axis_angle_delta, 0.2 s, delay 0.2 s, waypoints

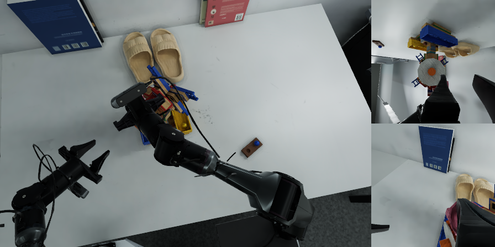R 411 108 285, 80 36 -48, 41 -91 -1, 0. L 309 230 191, 59 -63 -50, 74 68 1, 47. Camera 118 13 930, 29 -6 -96, -19 -98 0

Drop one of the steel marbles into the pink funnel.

right position: 2.2 -0.4 -0.4; rotation: -0.51 0.64 -0.58 1.6
left position: 0.0 0.1 -0.1; rotation: -0.05 0.94 0.35 0.1; gripper: 4.7
